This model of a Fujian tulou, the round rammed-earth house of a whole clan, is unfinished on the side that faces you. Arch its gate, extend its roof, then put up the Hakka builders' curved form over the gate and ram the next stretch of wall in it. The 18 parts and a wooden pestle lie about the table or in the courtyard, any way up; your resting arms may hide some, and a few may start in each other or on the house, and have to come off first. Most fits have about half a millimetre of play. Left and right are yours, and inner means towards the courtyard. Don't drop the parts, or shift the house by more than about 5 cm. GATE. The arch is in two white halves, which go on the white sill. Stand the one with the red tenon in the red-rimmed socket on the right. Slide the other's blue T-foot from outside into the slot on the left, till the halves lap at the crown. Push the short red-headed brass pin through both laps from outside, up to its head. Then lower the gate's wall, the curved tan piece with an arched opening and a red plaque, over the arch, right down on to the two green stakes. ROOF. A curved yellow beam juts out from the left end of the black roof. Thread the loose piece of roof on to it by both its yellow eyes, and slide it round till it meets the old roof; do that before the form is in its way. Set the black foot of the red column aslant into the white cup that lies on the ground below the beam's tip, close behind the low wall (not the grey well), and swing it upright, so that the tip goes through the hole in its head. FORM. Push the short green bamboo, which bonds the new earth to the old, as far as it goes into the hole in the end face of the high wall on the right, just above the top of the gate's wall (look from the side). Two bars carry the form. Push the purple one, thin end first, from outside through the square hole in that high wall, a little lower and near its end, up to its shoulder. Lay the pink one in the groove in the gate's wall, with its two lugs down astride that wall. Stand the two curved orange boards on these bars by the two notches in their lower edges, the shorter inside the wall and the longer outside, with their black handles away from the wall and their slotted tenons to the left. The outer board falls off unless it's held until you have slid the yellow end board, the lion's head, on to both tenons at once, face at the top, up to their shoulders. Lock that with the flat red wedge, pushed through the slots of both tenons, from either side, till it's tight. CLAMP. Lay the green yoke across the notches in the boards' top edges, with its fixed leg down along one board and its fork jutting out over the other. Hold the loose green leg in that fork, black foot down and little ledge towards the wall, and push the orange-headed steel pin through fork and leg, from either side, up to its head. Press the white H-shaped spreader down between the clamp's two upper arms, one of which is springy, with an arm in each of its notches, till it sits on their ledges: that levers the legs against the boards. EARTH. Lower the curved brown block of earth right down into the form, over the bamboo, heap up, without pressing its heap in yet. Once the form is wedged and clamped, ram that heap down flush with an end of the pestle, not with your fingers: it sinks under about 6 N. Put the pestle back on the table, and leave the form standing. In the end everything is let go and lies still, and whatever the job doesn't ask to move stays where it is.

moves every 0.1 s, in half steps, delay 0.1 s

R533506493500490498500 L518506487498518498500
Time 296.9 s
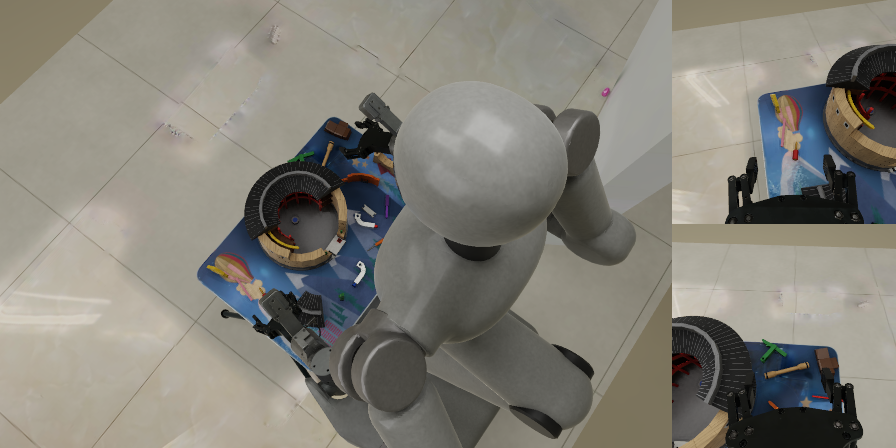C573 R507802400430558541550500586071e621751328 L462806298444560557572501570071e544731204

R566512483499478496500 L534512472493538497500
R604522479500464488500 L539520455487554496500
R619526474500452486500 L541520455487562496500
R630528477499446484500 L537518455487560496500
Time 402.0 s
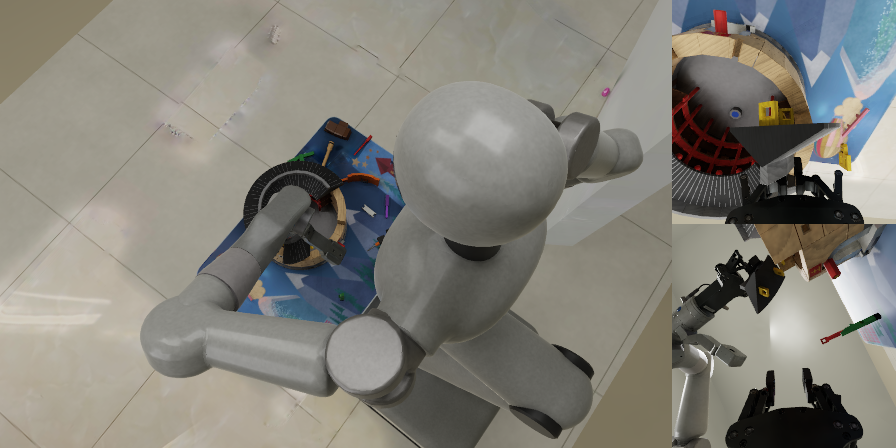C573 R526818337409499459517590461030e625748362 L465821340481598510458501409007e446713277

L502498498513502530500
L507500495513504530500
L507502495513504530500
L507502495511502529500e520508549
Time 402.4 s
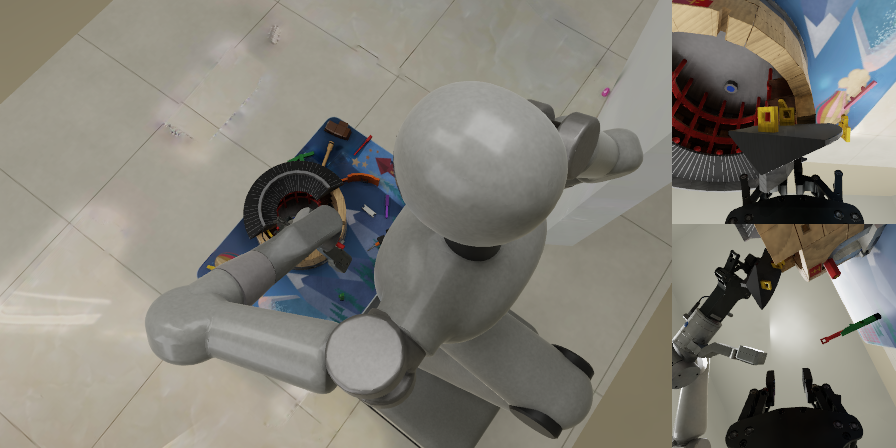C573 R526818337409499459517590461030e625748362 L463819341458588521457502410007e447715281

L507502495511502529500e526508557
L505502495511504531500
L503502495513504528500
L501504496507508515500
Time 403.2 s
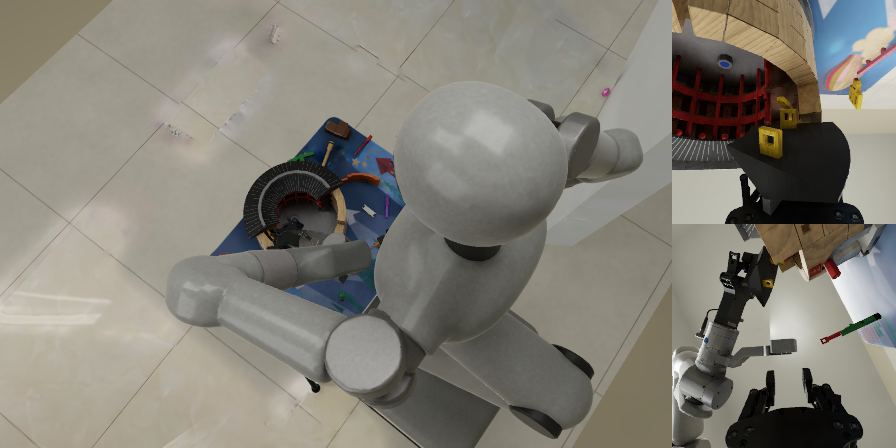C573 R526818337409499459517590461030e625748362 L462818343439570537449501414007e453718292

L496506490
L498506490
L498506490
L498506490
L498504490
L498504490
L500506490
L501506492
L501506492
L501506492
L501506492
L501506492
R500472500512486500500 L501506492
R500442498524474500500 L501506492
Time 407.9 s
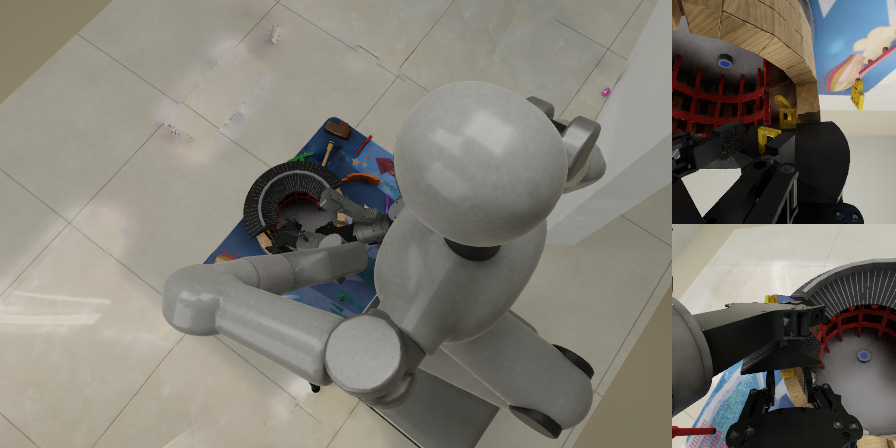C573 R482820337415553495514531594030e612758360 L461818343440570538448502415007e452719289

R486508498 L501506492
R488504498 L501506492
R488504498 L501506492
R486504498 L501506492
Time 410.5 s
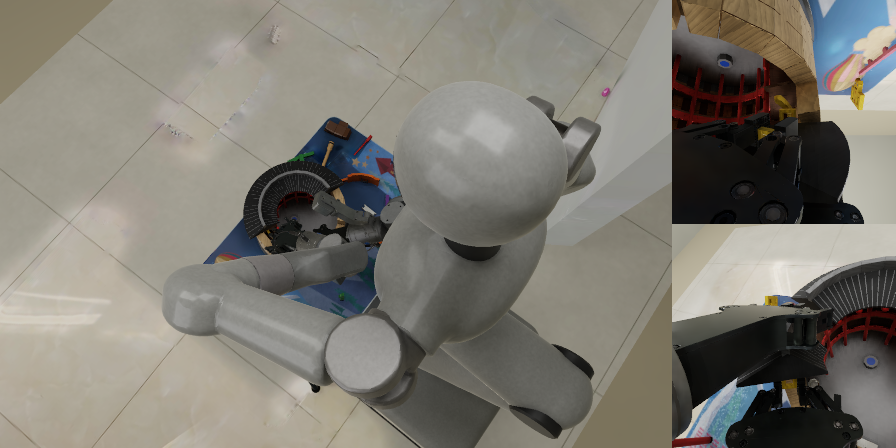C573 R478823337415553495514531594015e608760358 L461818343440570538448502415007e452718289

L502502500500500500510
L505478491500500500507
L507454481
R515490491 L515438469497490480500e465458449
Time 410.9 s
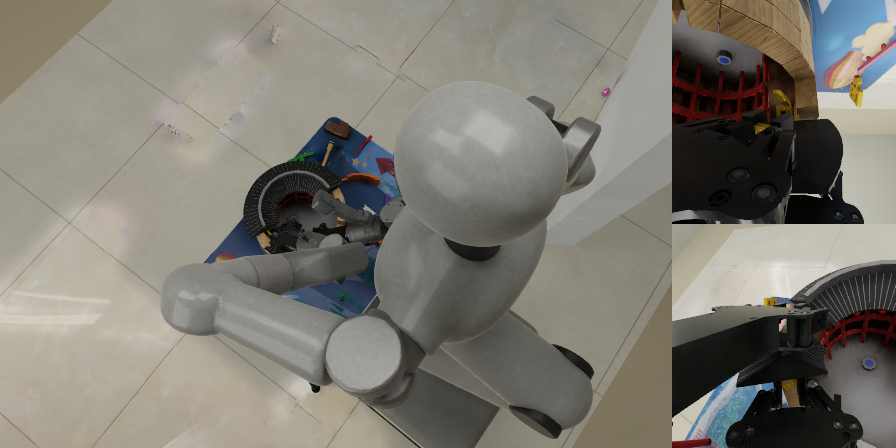C573 R477822338415553495514531594015e608759359 L461815343440570538448502415017e450717287

R528478485502496500490 L525434457494482463500e456452416
R559492478507478503490 L538442461498472448500
R581508475513464508490 L544458462496468440500
R600526480520454509490 L545470464496466436500
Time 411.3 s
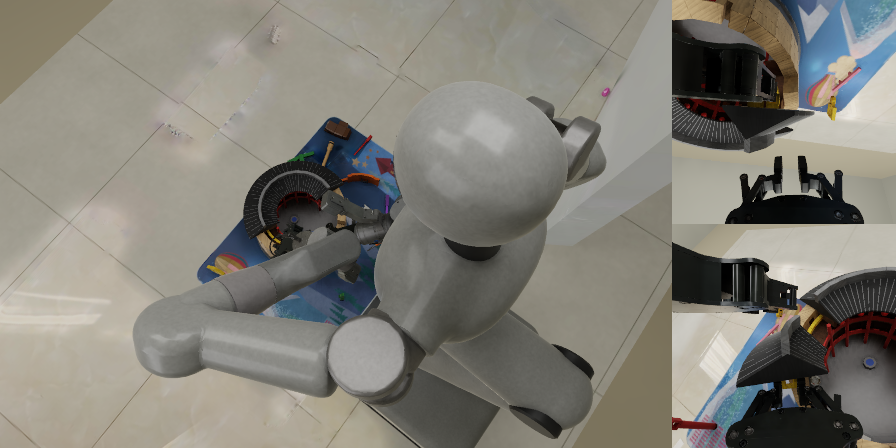C573 R484819335414550489504528596015e613756363 L467805333457587526463510408017e444709272

R604528477520448509490 L545478464498466436500e493490394
R601534483519452507490 L545484468498466438500e501496407
R591530485519458507490 L544484471496466440500
R566518485513472504490 L549488478496466438500
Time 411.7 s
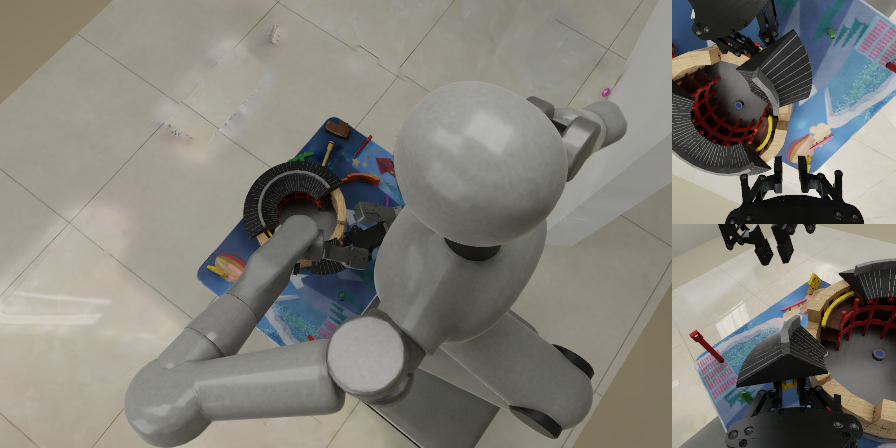C573 R503822331417546467469513594015e620747375 L478802325496599516493516402017e443708252

R544504485506484501490 L552492481496466438500
R522498486502492500490 L555500491494466438500
R513500490 L559506500494466438500
R507504493 L559512513495468442500
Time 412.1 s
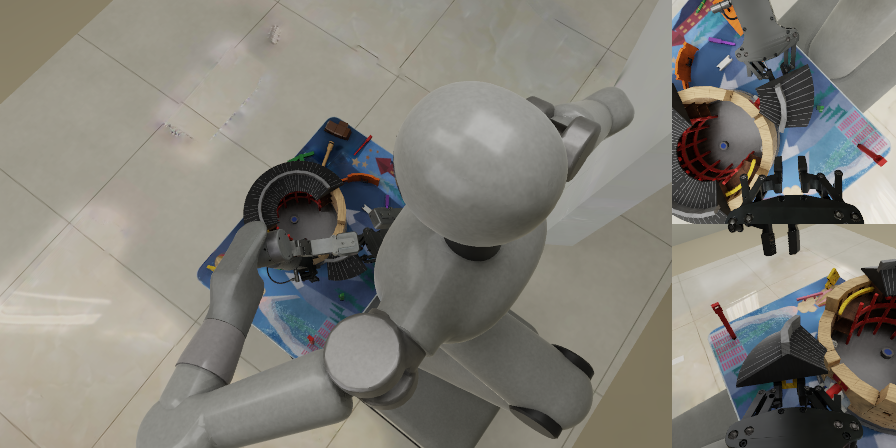C573 R509823330420546461460507591015e622743379 L490801321537592516523507403017e446712241

R507504495e507502491 L560518519495470444500
R507504495 L556526521497478460500e517554505
R505504495 L550532518498486474500e516550510
R501502496 L533516513500494486500
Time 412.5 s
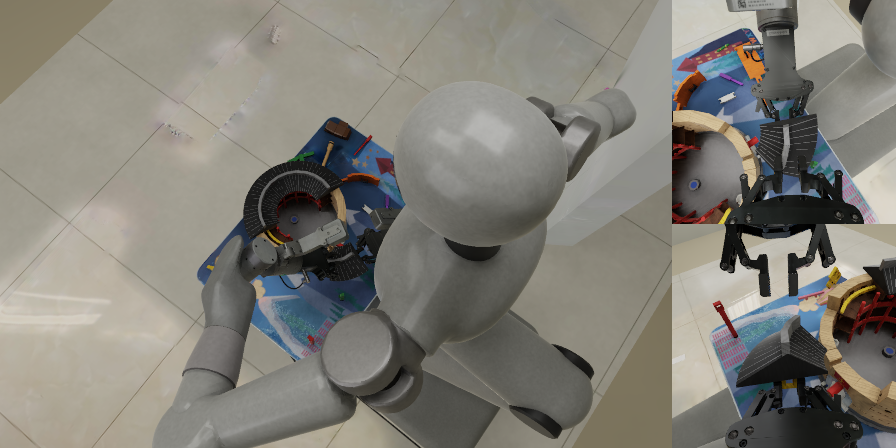C573 R510823329421546461459508591015e622743378 L501806324561576522541493409017e448720240

L513502508
L503494508
L503494506
L503494506
L503494506
L503494504
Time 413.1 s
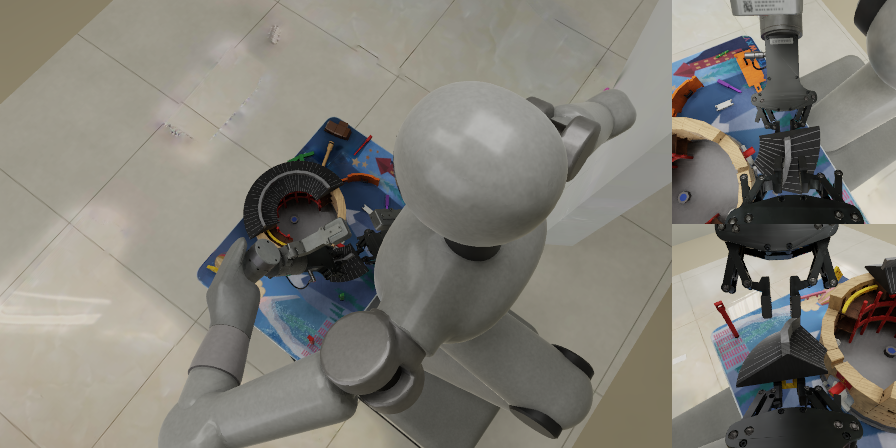C573 R510823329421546460459508591015e622743378 L503808325563574522542491410017e449723241

L502496502
hold
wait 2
L507508503
L513516506
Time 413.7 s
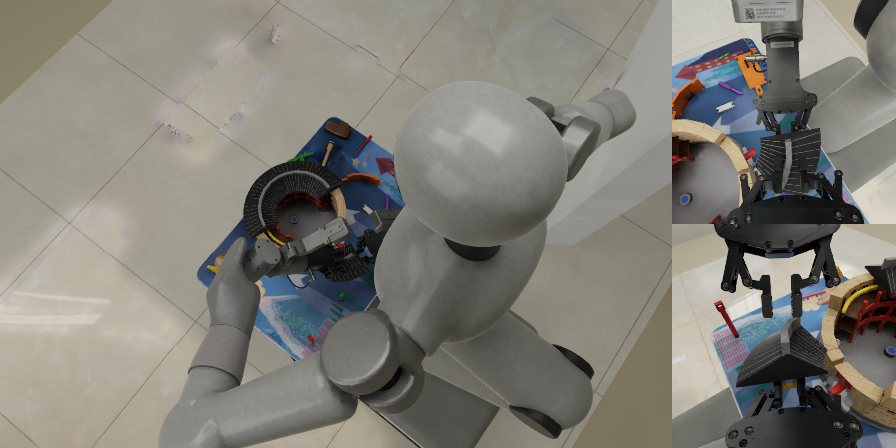C573 R510823329421546460459508591015e622744378 L504808325564574523542492410017e449724241

L515518506500500498500
L512518500
L512516498
L512514498
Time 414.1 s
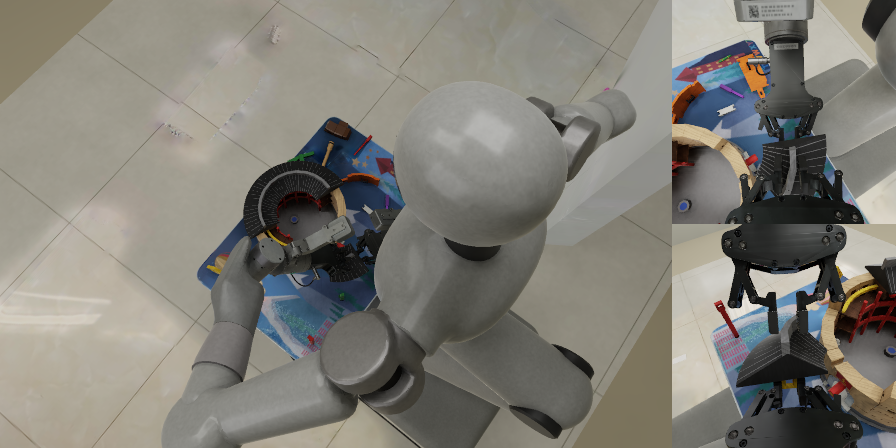C573 R510823329421546460459508591015e622744378 L506810327564573524542492410017e450726243

L510514498
L510514496
L509512494
L507510495500500500495
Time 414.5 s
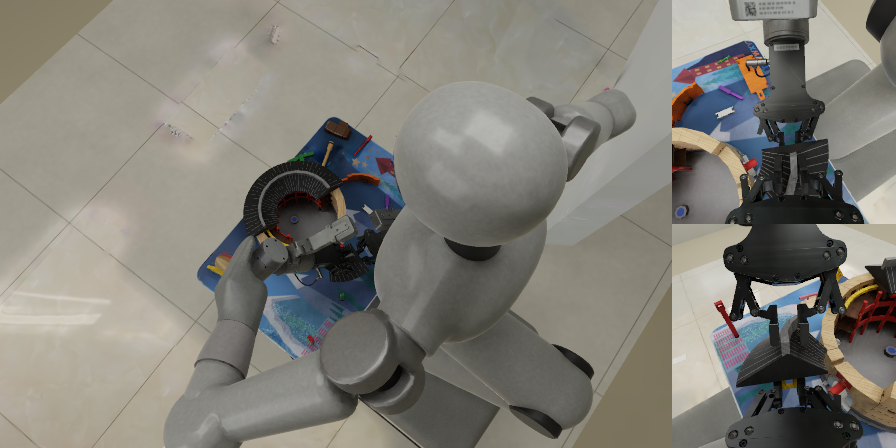C573 R510823329421546460459508591015e622744378 L507812328564573524542492410017e450727244

L503508495500500500495
L503506493498502500485
L501506494498502500487
L499504496498500500494
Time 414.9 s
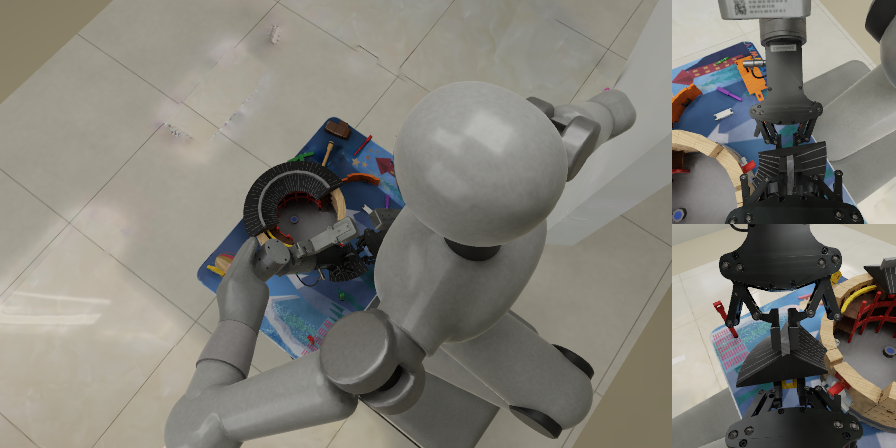C573 R510823329421546461459508591015e622744378 L508812328565573524542492410007e450727244

L499504496498500500494
L499504496498500500494
L500504498
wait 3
R500498500500500500514
R500498500500500500511
R500500500500500500509
L504494501
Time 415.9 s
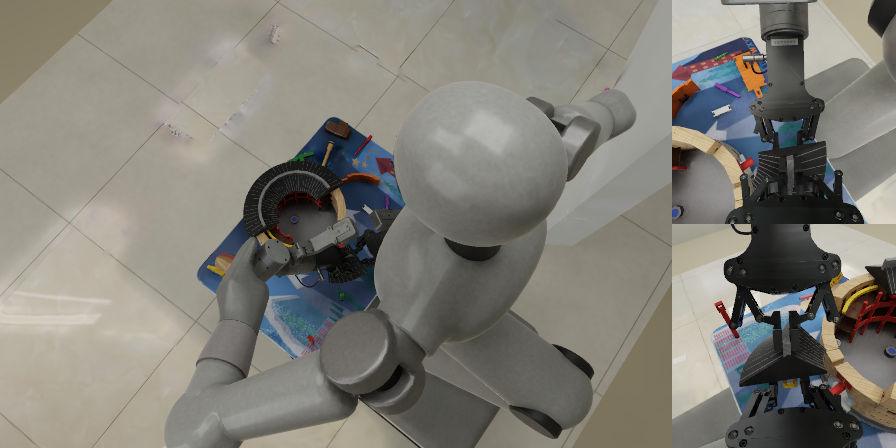C573 R510823329421546460459508591024e622744377 L508813327564573523542491410007e450727244

L504496501
hold
hold
R516492510 L483494509499498506494
R531484517500502502500 L466490518496496513494
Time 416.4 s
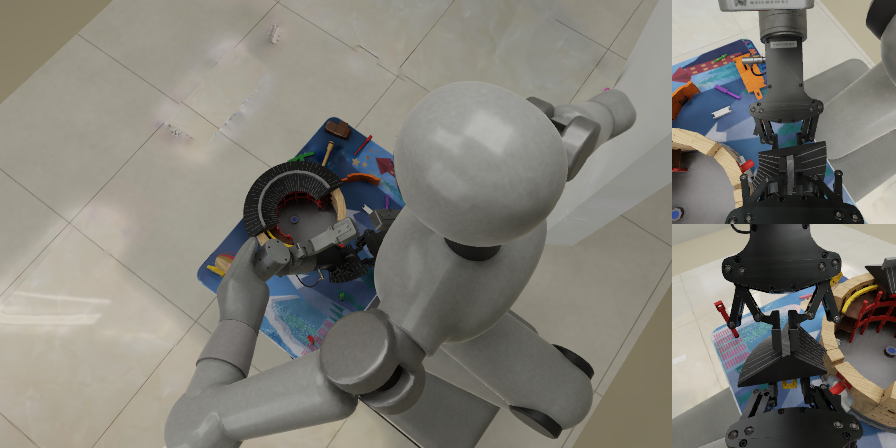C573 R511823329421547460459508591025e623743377 L508813327564573523542492410007e450727245

R523498531501520508500 L456502542489488530494
R510520539504536512500 L455516560485484545494
R501542528504540513500 L464518567485484547494
R493552521504542513500 L464522563485484547494
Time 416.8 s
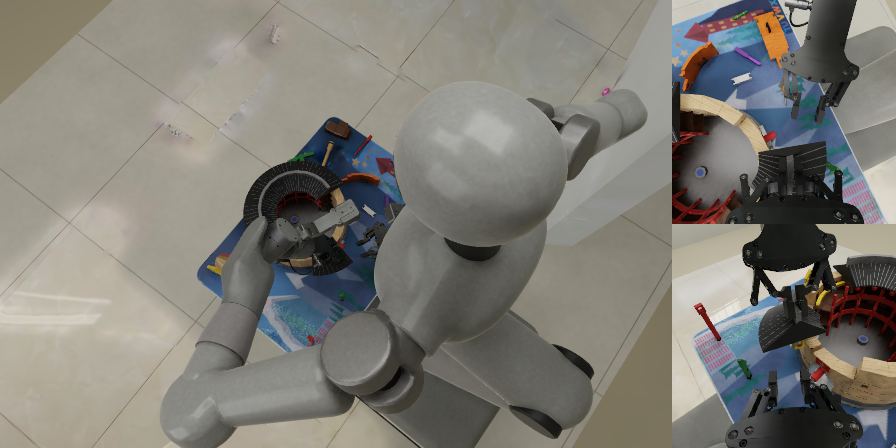C573 R514824336412541475474503597025e626742374 L499816335542589520553494415007e449727252

R492554515502536512500 L462526541489490532494
R494550513502528510500 L459528525493496519494
R495530509501514504500 L469520509495496509494
R496510503 L492506503e504508499
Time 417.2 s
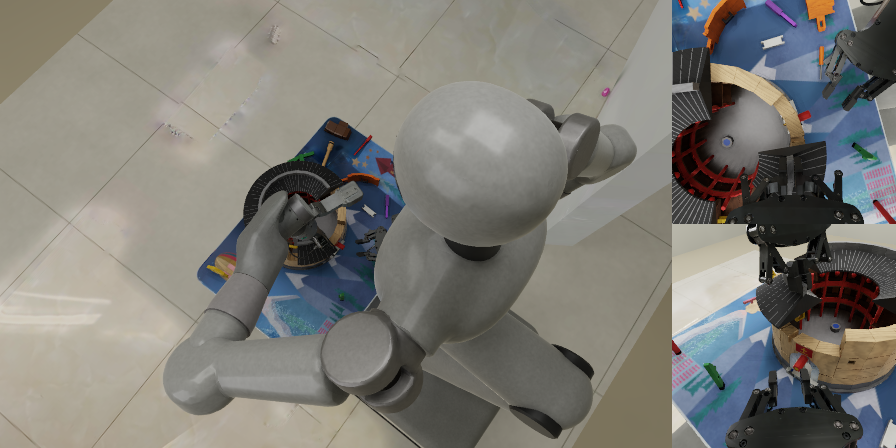C573 R513834338406535496496501600025e623750362 L491821342522596516559500419007e449728264

R495498505 Le503508495
R497498505
R497498505
R496498503 L498498502
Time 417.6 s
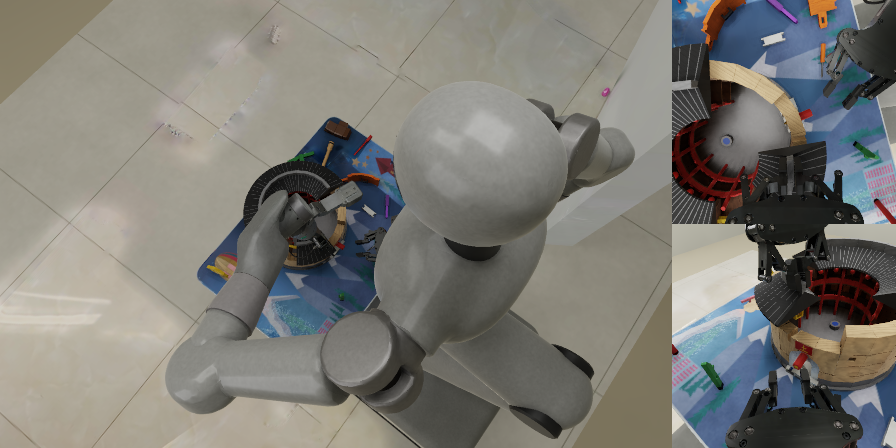C573 R513834339406534497497501600025e623751361 L491821342521597515559499419007e450729264

R498500502
hold
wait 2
L498498500500502502494
L498496500
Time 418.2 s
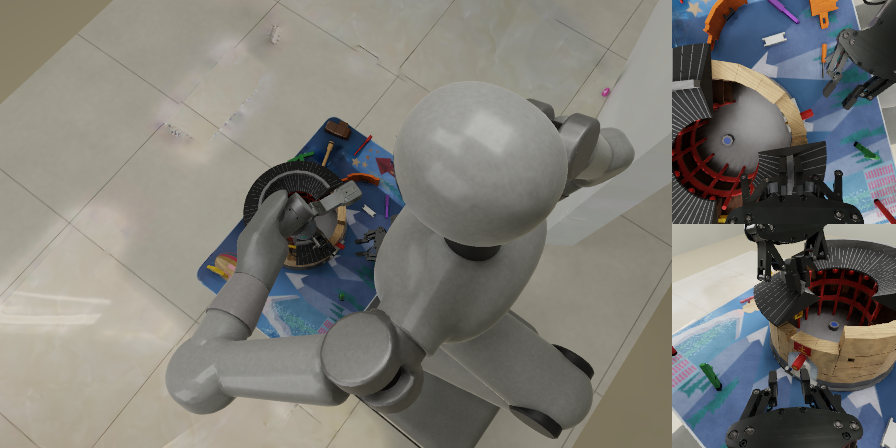C573 R512834339406534497497501600025e623751361 L490821342521597515559500420007e450729264

L493498495500510500494
L490500491500514500494
L486504488498514502494
L492504491498508500494
